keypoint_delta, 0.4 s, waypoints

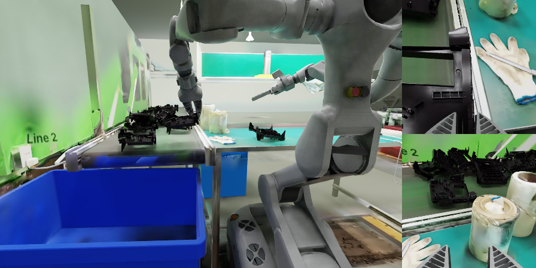R 337 16 1266, -85 45 28, 28 -7 96, 39. L -25 91 950, 15 76 63, 99 -16 -4, 17. Camera 242, 0 19 98, 100 0 0

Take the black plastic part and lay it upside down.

R515530459491484481478465491 L547485524564448506603458510
